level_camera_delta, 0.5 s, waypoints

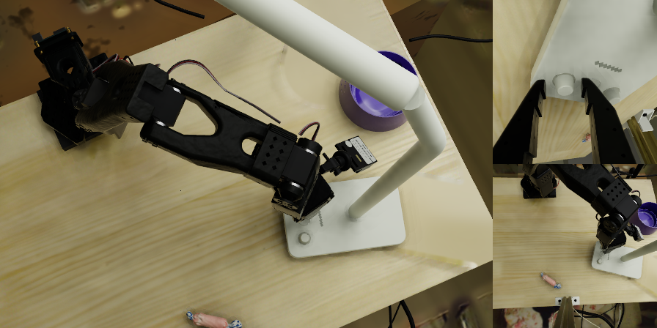R 62 823 116, 6 100 -3, 55 -5 -83, 21. Camera 850, 0 98 19, 100 0 0

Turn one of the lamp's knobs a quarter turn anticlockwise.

R501501495499501498484
